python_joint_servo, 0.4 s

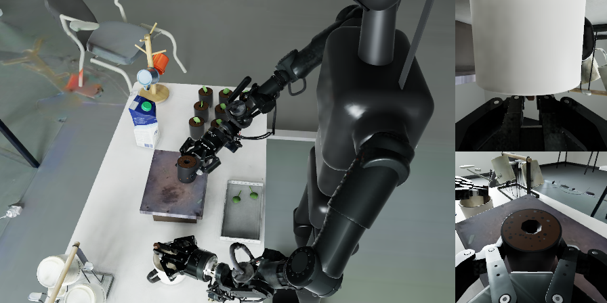R joints 35 -6 31 52 39 9 -13, 461 1 128, 57 76 -31, 80 -60 1, 63. L joints -29 26 -14 -52 -75 -39 1, 482 269 108, 91 -34 -24, 35 94 0, 17. Camera 240 753 1057, 8 -67 -73, -99 -12 0
right.servo_j([0.607, -0.100, 0.544, 0.902, 0.682, 0.164, -0.224])
right.gripper.move(0.063)
left.servo_j([-0.514, 0.459, -0.245, -0.901, -1.303, -0.683, 0.013])
left.gripper.move(0.017)

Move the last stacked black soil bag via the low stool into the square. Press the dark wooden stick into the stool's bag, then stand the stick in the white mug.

right.gripper.move(0.053)
left.servo_j([-0.514, 0.454, -0.245, -0.895, -1.303, -0.683, 0.017])
left.gripper.move(0.006)
